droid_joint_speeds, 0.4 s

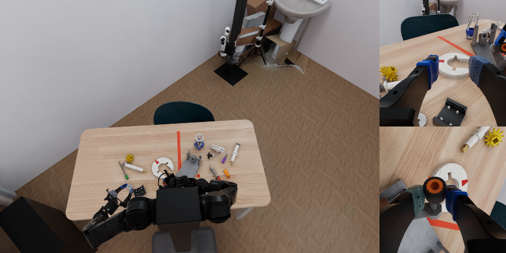R joints 34 27 -78 104 -17 32 -31, 206 73 126, 36 53 -77, 69 40 60, 25. L joints 20 -60 29 61 -24 -27 -80, 177 263 175, 77 -63 -1, -63 -77 0, 37. Camera -162 -38 1334, 50 -3 -86, -8 -100 -1

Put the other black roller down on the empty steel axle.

[-0.05, 0.01, 0.08, -0.04, -0.09, 0.03, 0.11, 1.00, 0.00, 0.00, 0.00, 0.00, 0.00, 0.00, 0.00, 0.60]
